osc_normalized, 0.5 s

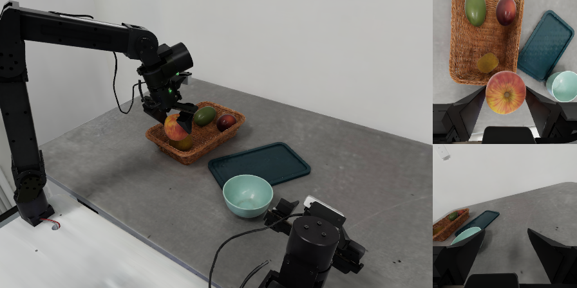R 240 -287 125, 96 12 -26, 5 -96 -26, 87. L 338 129 141, 26 -10 -96, -4 -100 9, 72. Camera -199 -345 585, 68 45 -58, 54 -84 -1

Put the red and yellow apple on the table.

[0.000, 0.000, 0.000, 0.000, 0.000, 0.000, -1.00, -0.315, -0.037, -0.105, 0.001, -0.006, 0.010, -0.50]
